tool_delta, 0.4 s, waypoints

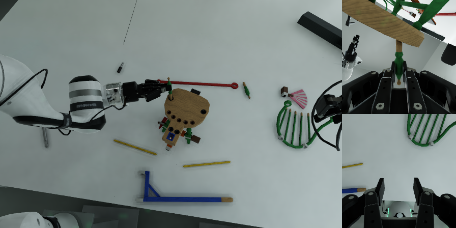R 424 445 212, 0 100 0, 100 0 -9, 48. L -6 573 402, 99 -5 14, -10 45 89, 16. Camera 756, 1 89 45, 100 -1 0

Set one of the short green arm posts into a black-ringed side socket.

R500500500500500500501 L516500500500500500485
